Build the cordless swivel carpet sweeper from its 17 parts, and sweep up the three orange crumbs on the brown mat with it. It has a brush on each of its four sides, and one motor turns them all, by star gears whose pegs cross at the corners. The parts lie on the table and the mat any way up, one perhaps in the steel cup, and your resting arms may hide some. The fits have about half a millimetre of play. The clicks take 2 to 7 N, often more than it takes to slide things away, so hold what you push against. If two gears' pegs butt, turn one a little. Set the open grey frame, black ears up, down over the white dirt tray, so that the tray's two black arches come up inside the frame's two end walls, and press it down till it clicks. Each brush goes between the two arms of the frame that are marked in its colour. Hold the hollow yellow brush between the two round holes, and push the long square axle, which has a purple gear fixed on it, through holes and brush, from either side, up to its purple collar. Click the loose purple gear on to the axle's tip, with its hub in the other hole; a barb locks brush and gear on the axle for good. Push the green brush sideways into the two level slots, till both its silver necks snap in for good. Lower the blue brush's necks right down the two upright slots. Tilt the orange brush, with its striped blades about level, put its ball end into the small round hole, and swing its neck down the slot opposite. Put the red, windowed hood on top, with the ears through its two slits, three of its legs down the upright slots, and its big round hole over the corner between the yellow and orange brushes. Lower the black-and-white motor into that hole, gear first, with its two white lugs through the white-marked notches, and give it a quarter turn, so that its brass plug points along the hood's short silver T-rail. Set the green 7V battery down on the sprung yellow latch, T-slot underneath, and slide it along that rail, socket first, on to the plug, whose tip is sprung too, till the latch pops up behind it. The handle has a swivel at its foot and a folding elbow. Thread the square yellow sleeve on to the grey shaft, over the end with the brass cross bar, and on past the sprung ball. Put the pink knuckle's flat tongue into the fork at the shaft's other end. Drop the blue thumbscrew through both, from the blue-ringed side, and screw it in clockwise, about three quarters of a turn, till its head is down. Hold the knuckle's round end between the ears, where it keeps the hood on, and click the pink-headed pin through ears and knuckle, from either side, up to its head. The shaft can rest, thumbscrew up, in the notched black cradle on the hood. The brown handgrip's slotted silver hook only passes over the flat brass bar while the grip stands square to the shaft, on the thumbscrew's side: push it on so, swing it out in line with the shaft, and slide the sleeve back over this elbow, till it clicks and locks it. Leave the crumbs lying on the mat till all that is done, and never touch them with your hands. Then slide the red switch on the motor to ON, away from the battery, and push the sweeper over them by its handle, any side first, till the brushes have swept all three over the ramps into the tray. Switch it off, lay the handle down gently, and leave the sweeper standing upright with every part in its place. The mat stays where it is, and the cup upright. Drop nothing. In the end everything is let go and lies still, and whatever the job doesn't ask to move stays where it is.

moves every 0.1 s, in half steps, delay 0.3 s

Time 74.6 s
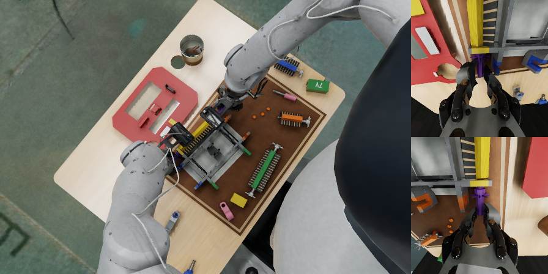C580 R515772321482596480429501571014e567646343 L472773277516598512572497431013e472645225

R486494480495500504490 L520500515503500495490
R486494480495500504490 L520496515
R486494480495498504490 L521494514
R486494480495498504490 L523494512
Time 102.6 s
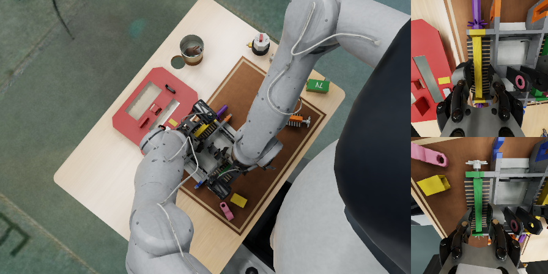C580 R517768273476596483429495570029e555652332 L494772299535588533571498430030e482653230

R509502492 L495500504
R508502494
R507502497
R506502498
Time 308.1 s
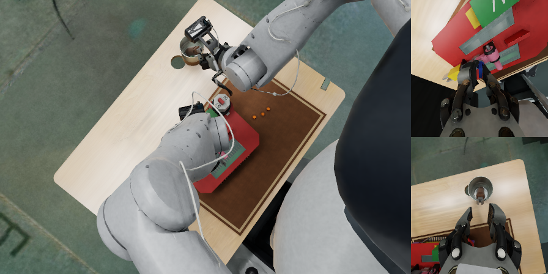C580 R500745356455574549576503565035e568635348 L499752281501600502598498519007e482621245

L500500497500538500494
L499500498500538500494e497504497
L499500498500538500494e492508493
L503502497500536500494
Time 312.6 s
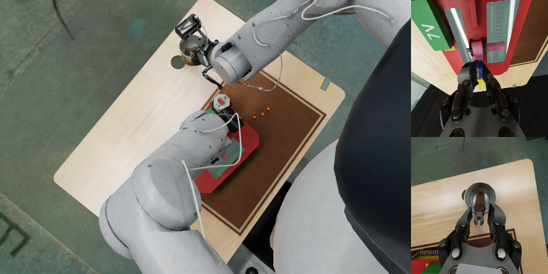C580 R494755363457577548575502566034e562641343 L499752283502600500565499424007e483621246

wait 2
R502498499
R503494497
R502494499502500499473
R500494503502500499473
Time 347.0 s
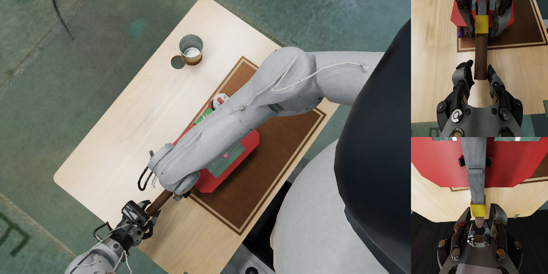C580 R480757258493599490573498432040e542659303 L462761244553555564577501436028e467656193

R503506516
R504506515
R504504515
R504504515
R504506515
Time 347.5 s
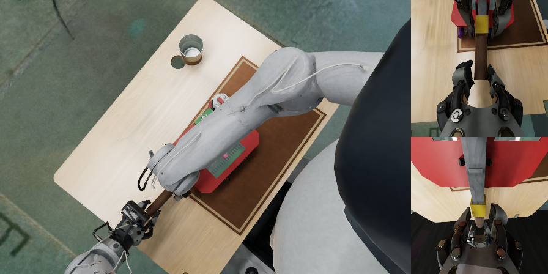C580 R480756258493599490573498432041e542659303 L462761244553555564577501436028e467656193

R504506515
R504506515
R504506515
R504506515
R504504512
R503502507
R502502506
R501502504
R501502504
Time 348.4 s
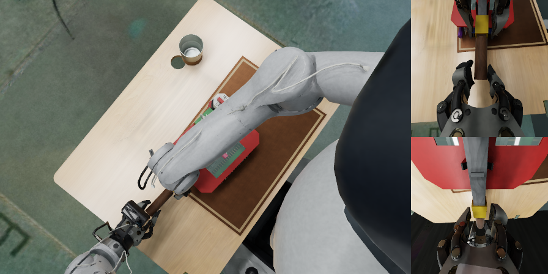C580 R480757259494599491573498431041e542659304 L462761244553555564577501436028e467655193

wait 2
R502500506498500501500 L500496500497500503505
R503500507498500504500 L500492500494500505500
R503500507 L500486500493502503500
R503500507498502504500 L500486500494502502500
R501500504497502503495 L497490497
R501500504500500500495 L499494496
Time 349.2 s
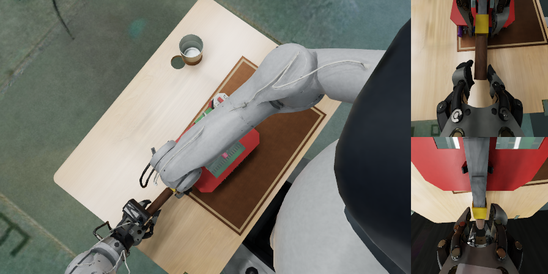C580 R481757260493599490573498431041e543660305 L462761244552558563577501436028e464652193

R498498501500500500490 L499498496
R497498500500500500490 L499500496
R498498501500500500490 L499500496
R502498499500500500490 L499500496
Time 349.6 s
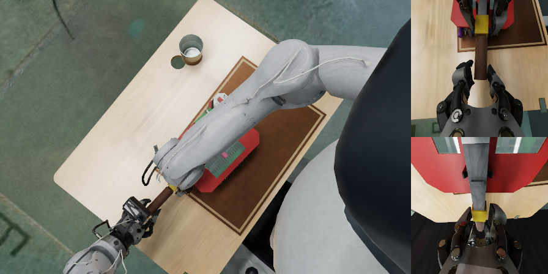C580 R481757261492599489572499431036e544660307 L462759245551560562577500436028e462649192

R500498497500500500495 L499500496
R500498497500500500495 L499500496
R497498497500500500495 L499500496
R495498494500500500505 L499500496
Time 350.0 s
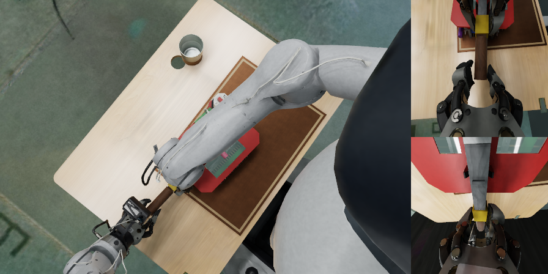C580 R481757261491599490572499431030e544660307 L462759245551560562577500436028e462649192

R494498492 L499500496
R494498489
R494496489
R493496488
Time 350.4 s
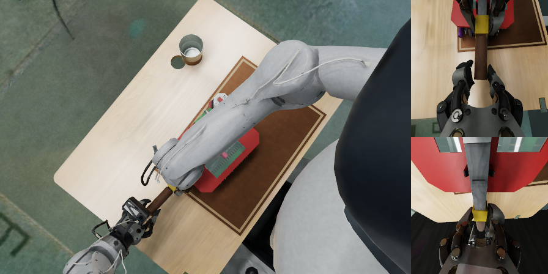C580 R481757261491599490572499431030e543660307 L462759244551560562577500436028e462649192

R494496489
R495496491
R497496493
R495496494
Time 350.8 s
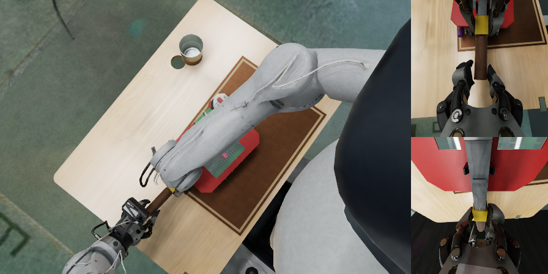C580 R480757260492599490572499431030e543660305 L462759244551560562577500436028e462649192

R495496494
R496498495
R496498495
R496496495
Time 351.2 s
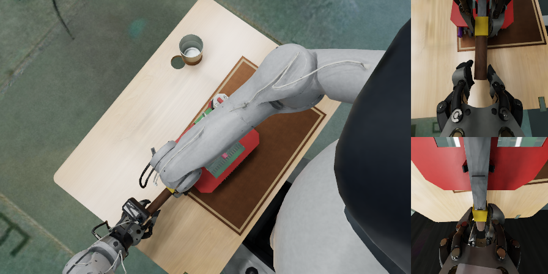C580 R480757259492599490572499431030e543660305 L462759244551560561577500436028e462649192

R497496497
R497496497
R496496495
R496496495
R496496495
R496496495
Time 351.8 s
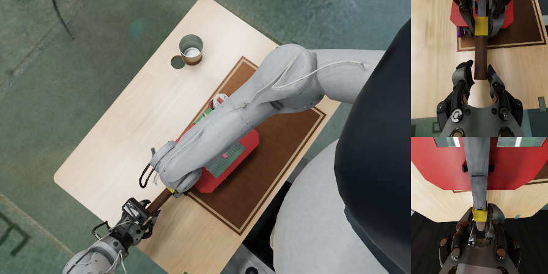C580 R480757259492599490572499431030e543660305 L462759244552560561577500436028e462649192

R499498498500500500490
R501500502
R501500502500500500514
R501500502500500500513
R501500502500500500509
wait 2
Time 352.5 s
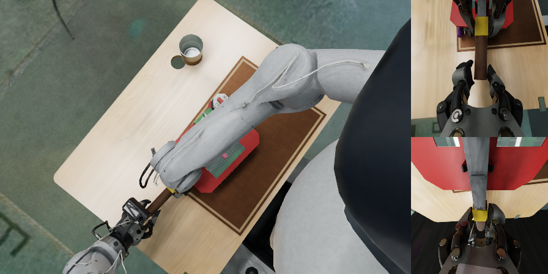C580 R480757259492599490573499431036e543660305 L462759244552560561576500436028e462649192

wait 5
R506472508
R509444514
R516444536
R524458552502500499500
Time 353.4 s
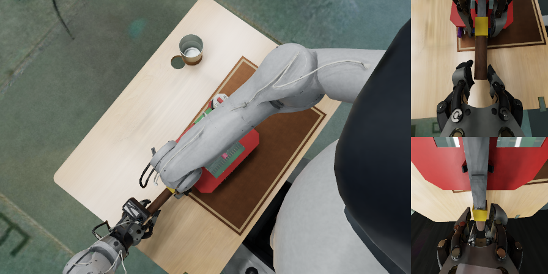C580 R480756259492599490572499431041e543659307 L462759244552560561576500436028e462649192

R522478546
R519486546504500499495 L500484503494500505500
R531490554503500497495 L498468504489500512500
R535492569 L496454508489502512500
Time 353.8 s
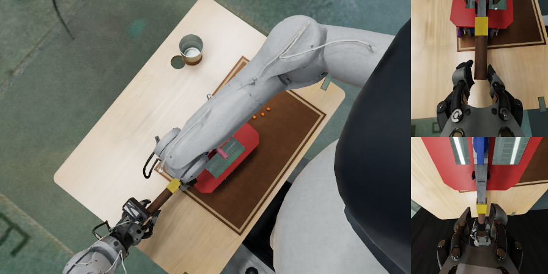C580 R484747266493599491572499431041e546655318 L462759244552560561576500436028e462647192

R523496548 L498466507495502507500
R524496545503500497500 L498468510493504508500
R532494552505500496500 L498466507489504512500
R538494569505502496500 L496456514490504513500
